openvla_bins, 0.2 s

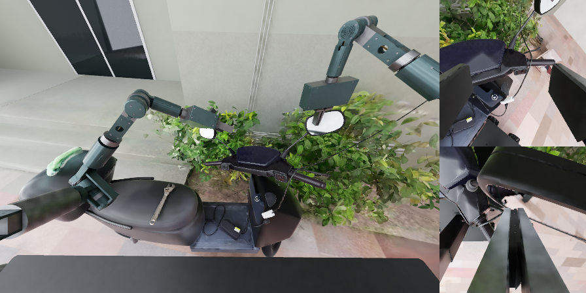R 387 -100 560, 14 74 66, 99 -16 -3, 0. L 19 -67 526, 85 25 46, 45 13 -89, 61. Base. Camera 1624, 1 -72 -70

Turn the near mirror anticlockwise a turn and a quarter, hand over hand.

149 115 157 142 129 125 0 128 128 128 128 128 128 196 128 128 128
